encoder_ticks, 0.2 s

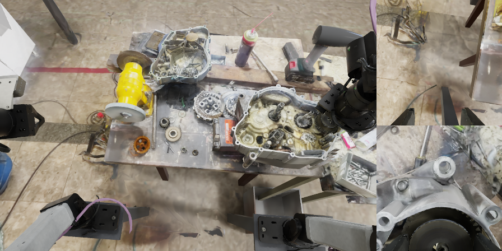R joints -1 87 87 -81 15 42, 288 -355 227, 13 -25 -96, -70 -71 9, 42. L joints 26 63 72 -75 7 15, 216 394 251, 40 6 -91, 17 -99 0, 30. Camera 51 3 723, 35 2 -93, 7 -100 0
2040,3043,3033,1128,2214,2529,42,2342,2770,2865,1192,2124,2219,30

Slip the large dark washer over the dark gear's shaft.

2039,3055,3029,1124,2216,2534,0,2342,2770,2865,1192,2124,2219,31
